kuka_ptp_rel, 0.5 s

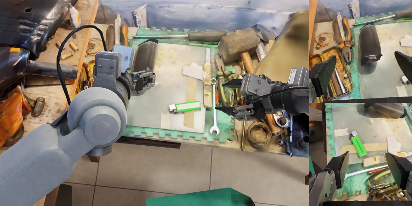R joints -39 47 3 82 5 -9 -65, 504 -148 116, 22 68 -70, 97 -18 13, 55. L joints 41 -68 15 -107 -75 41 -68, 538 66 147, 65 -4 -76, -5 -100 1, 80. Camera 102 -40 1044, 37 4 -93, 11 -99 0

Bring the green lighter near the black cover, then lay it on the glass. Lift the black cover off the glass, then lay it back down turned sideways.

R: PTP_REL {A1 17.89, A2 7.73, A3 -13.75, A4 -18.50, A5 -4.78, A6 9.63, A7 -13.73}
R: GRIP(44.2)
L: PTP_REL {A1 -11.53, A2 -2.65, A3 5.48, A4 12.22, A5 -16.88, A6 -0.53, A7 -5.72}
L: GRIP(74.5)
